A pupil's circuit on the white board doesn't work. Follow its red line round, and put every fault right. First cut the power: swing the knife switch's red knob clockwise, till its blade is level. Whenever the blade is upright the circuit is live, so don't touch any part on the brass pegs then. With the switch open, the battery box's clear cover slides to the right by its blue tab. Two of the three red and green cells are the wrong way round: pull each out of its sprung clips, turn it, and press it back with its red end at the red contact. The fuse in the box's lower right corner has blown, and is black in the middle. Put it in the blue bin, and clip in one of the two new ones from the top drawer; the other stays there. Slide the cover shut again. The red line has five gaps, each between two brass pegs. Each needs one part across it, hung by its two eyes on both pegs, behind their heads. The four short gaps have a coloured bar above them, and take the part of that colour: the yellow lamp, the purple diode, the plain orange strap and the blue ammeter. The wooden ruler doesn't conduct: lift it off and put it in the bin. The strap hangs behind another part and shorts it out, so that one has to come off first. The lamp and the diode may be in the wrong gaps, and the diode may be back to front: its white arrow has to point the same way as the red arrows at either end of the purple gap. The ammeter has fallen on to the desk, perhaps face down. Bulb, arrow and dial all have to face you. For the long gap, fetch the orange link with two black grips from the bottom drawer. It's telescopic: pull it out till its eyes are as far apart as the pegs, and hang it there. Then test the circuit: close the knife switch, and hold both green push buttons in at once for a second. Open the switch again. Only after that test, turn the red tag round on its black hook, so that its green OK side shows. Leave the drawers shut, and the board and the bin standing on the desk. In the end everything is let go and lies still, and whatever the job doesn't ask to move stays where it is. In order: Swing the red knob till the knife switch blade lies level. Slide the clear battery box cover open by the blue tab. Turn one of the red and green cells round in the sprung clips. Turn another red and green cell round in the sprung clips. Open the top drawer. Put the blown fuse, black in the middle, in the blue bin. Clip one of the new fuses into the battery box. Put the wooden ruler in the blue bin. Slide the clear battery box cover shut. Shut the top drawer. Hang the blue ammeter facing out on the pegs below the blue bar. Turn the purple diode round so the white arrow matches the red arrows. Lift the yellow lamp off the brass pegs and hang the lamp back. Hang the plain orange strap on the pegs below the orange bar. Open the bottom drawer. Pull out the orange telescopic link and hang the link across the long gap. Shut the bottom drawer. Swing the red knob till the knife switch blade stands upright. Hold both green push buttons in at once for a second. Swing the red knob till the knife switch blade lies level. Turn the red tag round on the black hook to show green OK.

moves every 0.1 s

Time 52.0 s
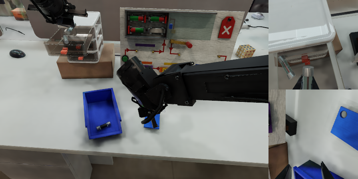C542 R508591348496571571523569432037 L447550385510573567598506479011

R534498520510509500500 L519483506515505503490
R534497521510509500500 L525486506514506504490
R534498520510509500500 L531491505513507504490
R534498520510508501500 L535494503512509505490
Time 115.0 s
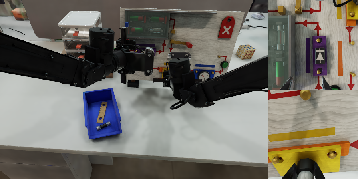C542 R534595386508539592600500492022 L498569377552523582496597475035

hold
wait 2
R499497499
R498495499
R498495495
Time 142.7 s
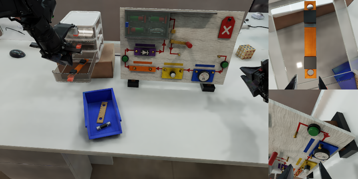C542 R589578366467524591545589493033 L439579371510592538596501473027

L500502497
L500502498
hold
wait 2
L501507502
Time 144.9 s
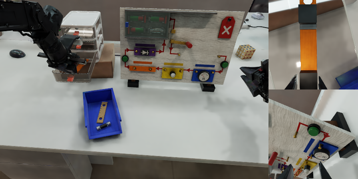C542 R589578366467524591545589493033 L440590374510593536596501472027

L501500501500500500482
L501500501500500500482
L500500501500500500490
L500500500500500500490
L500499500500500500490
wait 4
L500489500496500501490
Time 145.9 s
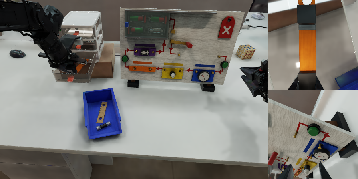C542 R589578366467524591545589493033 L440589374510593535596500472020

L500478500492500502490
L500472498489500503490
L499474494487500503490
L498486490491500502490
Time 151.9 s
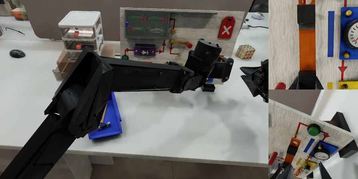C542 R589578366467524591545589493033 L552578379533527590495596473020

L499496506
L499495503
L499494502
L499494502
L499493501
L499494502
L499494502
L500494501
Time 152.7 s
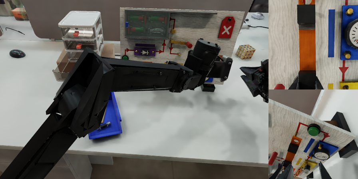C542 R589578366467524591545589493033 L551578380533527591495596473020

L500495501
L500497500
hold
hold
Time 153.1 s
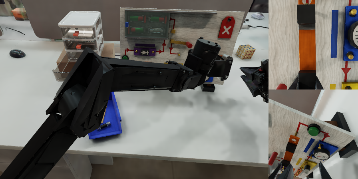C542 R589578366467524591545589493033 L552578380533526591496596474020

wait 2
L499500501501500500490
L497500502502501500490
L497501504
L498501505
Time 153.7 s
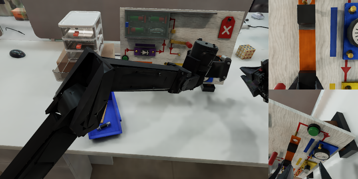C542 R589578366467524591545589493033 L551578381533525591496597475020

L500499505
L501500505
L502503503
L501506502
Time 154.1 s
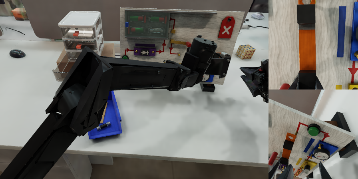C542 R589578366467524591545589493033 L551576383534523591497597476020

L500506501
L500506501
L500506501
L500506501
L500505501
L499503501
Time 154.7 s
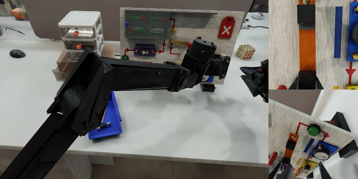C542 R589578366467524591545589493033 L551578383534524591496597476020

L500502503
L502501504
L501501505
L501502505
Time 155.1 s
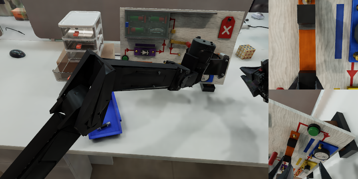C542 R589578366467524591545589493033 L551578385533524591496597476020

L501501503
hold
hold
L502500499
L502500499
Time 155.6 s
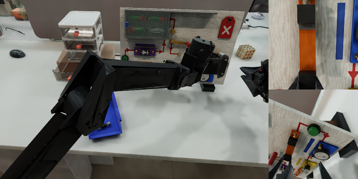C542 R589578366467524591545589493033 L551578385534524591496597476020

hold
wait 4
L497500499
L494500499
L493499499
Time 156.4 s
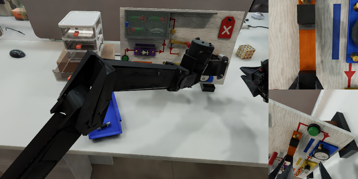C542 R589578366467524591545589493033 L551579385534524591496597475020

L491497500
L489497500
L490498501500498501490
L490498501
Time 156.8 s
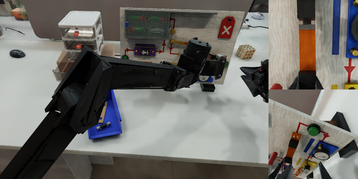C542 R589578366467524591545589493033 L549579384535524591496597475020

L487498501
L488498501
L488497501
L488498500
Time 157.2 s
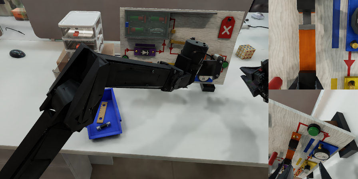C542 R589578366467524591545589493033 L546579384534524591496597475020

L489498500
L489498500501498501490
L488498500
L488498501
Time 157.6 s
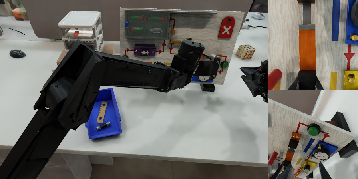C542 R589578366467524591545589493033 L544579384534524591497597476020

L488498501
L488498501
L489498501
L492498501
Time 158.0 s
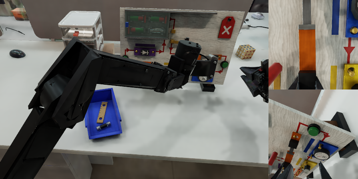C542 R589578366467524591545589493033 L542579383534524591497597476020

L494498501
L495498501
L495498501
L499499501
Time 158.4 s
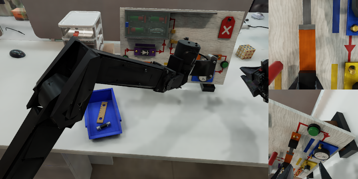C542 R589578366467524591545589493033 L541579383533524591496597476020

L502499501
L503500502500500500490
L502501505500502499490
L502502504
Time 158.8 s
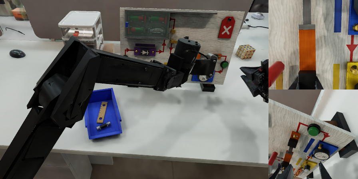C542 R589578366467524591545589493033 L541578384534524591496597476020

L503501502
L502501501
L502501501
L502501501
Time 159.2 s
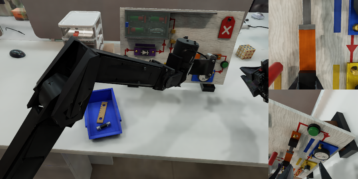C542 R589578366467524591545589493033 L541579385535524591495597476020

hold
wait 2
L501499502500502499490
L500499504500504498490
L500500505500505498490
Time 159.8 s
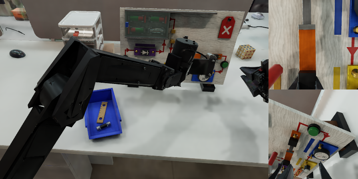C542 R589578366467524591545589493033 L542578386537524590496597476020

L501501505501505499490
L500502503500503500490
L500502501
hold
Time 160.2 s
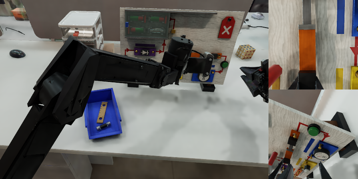C542 R589578366467524591545589493033 L542579387540523589496597476020

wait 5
L500502502500502500490
L500502505500503499490
L499503507500503499490
L499503507500503499490
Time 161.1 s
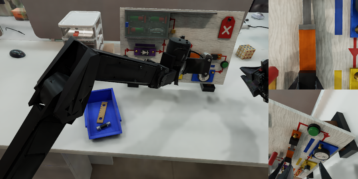C542 R589578366467524591545589493033 L542580388543523587497597476020

L500501505
L500499503
hold
hold
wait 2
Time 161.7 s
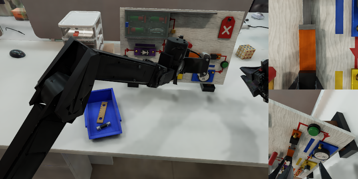C542 R589578366467524591545589493033 L542580389544523587497597476020

hold
hold
hold
hold
L500501500500500501514
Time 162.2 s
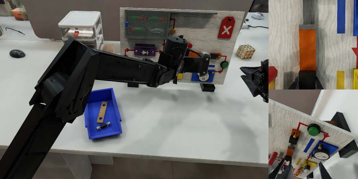C542 R589578366467524591545589493033 L542580390544522587497597476020

L500501500500500501512
L500501500500500500508
hold
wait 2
L499498485
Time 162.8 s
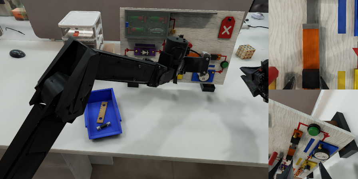C542 R589578366467524591545589493033 L541580389544523587496597476031

L498494470
L501488471
L491487475499498494500
L476490477497494491500
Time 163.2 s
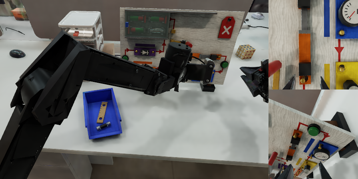C542 R589578366467524591545589493033 L539580378545525586498596474031

L473491482497493490500
L471490486497492487500
L467494487496492485500
L471495490496493487500
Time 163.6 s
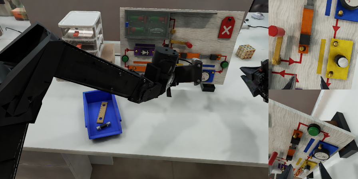C542 R589578366467524591545589493033 L528579372540524588513594468031

L471494491496492487500
L466495489495491486500
L471496490496492487500
L471495490496493486500
